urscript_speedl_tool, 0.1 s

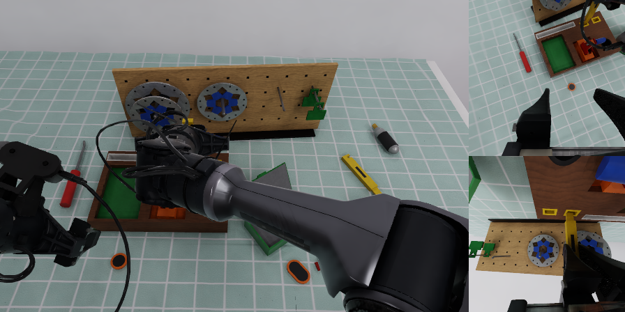R -66 437 393, 4 64 77, -100 5 1, 17. L -222 426 213, 17 88 45, 93 0 -36, 81. Camera 551, 2 78 63, 100 -3 0

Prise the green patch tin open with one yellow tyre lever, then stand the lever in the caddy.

speedl(in_tool([-0.020, 0.020, -0.001, -0.06, -0.10, 0.06]), a=5) # right
rq_move(255) # right
speedl(in_tool([0.000, 0.000, 0.000, 0.00, 0.00, 0.00]), a=5) # left
rq_move(47) # left
